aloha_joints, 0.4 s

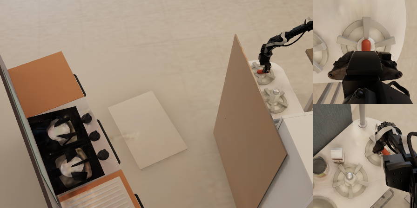R joints -39 41 10 2 39 -34, 275 -224 59, -1 1 -100, -11 -99 -1, 48. Camera 1033 898 1466, -12 -58 -81, -98 20 0
[-0.679, 0.714, 0.181, 0.033, 0.689, -0.599, 0.86]

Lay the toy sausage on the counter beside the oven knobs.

[-0.662, 0.747, 0.166, 0.035, 0.664, -0.590, 0.85]
